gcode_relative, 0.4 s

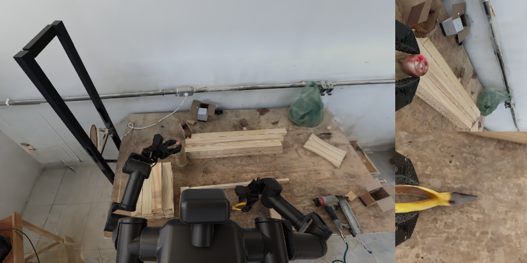R 307 -262 24, -16 29 -95, 98 18 -11, 42. L 603 131 274, 64 -65 -41, -71 -70 0, 35. Camera -126 15 1308, 63 0 -78, 1 -100 1

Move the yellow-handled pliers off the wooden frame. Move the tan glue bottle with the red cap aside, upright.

T1 G91 G1 X0.0 Y0.0 Z0.0 A0.0 B0.0 C0.0 S0.0
T2 G91 G1 X52.3 Y113.5 Z-28.8 A0.2 B0.2 C16.9 S0.0
